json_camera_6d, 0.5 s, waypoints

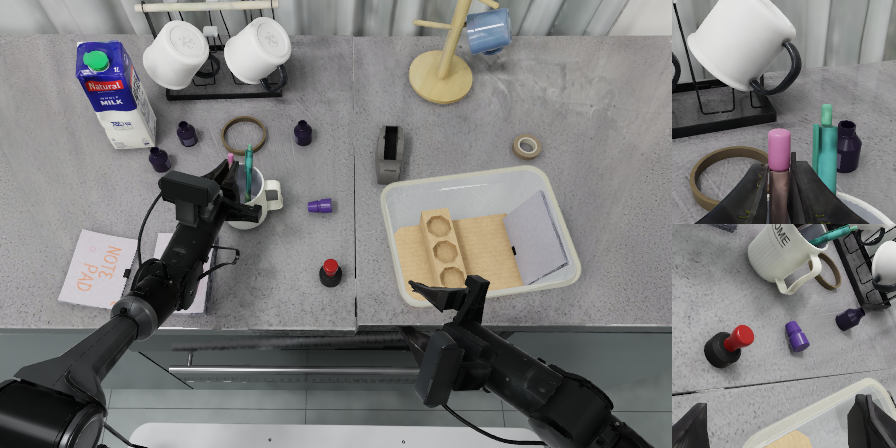R 99 108 680, -62 -37 69, 24 -93 -27, 56. L -169 -86 848, 26 -77 58, 96 25 -11, 7. Camera 849, 1 -44 -90
{"right": {"position": [0.099, 0.108, 0.680], "rotation": [-0.745, -0.002, -0.667, 0.245, -0.931, -0.271], "gripper": 0.056}, "left": {"position": [-0.169, -0.086, 0.848], "rotation": [0.057, -0.584, -0.810, 0.963, 0.246, -0.109], "gripper": 0.007}}

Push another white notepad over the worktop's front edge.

{"right": {"position": [0.099, 0.108, 0.680], "rotation": [-0.745, -0.002, -0.667, 0.245, -0.931, -0.271], "gripper": 0.056}, "left": {"position": [-0.169, -0.087, 0.846], "rotation": [0.057, -0.583, -0.811, 0.963, 0.246, -0.109], "gripper": 0.024}}
